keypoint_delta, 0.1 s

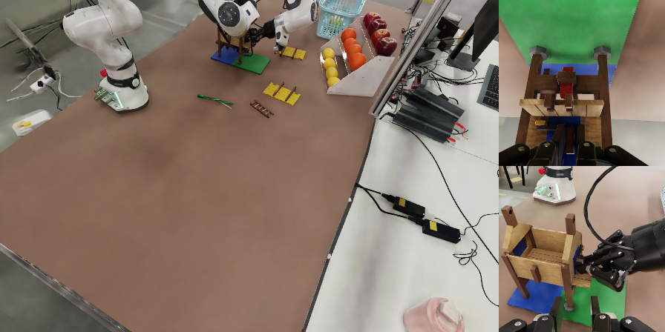R 12 629 1151, 14 60 79, 99 -2 -16, 30. L 44 726 1288, -74 58 34, -41 0 -91, 17. Camera 862, 5 82 58, 100 -6 0

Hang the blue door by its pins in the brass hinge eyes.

R500500500 L509493497498500495502500504
